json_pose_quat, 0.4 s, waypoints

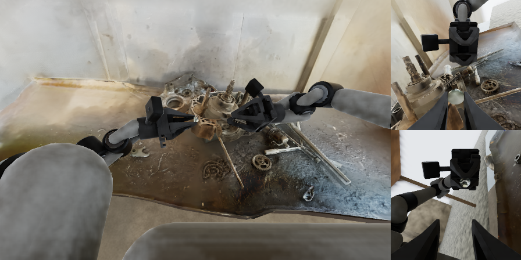R 441 -41 208, -24 97 7, 34 15 -93, 34. L 434 70 204, 25 -97 -2, -90 -22 -37, 16. Base. Camera 62 58 550, 70 0 -72, 1 -100 0
{"right": {"position": [0.441, -0.041, 0.208], "rotation": [0.730, -0.649, -0.209, -0.050], "gripper": 0.034}, "left": {"position": [0.434, 0.070, 0.204], "rotation": [0.317, 0.471, -0.536, 0.625], "gripper": 0.016}, "base": [0.000, 0.000, 0.000]}

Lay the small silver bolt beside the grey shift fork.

{"right": {"position": [0.435, -0.080, 0.206], "rotation": [0.728, -0.652, -0.207, -0.048], "gripper": 0.036}, "left": {"position": [0.436, 0.091, 0.183], "rotation": [0.296, 0.532, -0.562, 0.559], "gripper": 0.000}}
